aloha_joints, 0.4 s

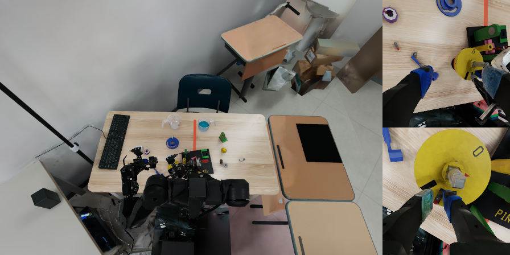R joints 17 -9 -66 76 10 -31 -70, 200 120 87, 29 20 -94, 58 -81 1, 10. L joints 32 -34 -35 118 -70 -6 68, 221 242 211, 57 -34 -75, -1 -91 41, 56. Camera -172 31 1268, 50 0 -87, 3 -100 2
[0.550, -0.586, -0.618, 2.063, -1.225, -0.097, 1.192, 0.60, 0.290, -0.162, -1.153, 1.319, 0.173, -0.537, -1.214, 0.11]

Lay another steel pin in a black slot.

[0.550, -0.586, -0.618, 2.063, -1.225, -0.097, 1.192, 0.61, 0.293, -0.112, -1.171, 1.485, 0.124, -0.573, -1.355, 0.10]
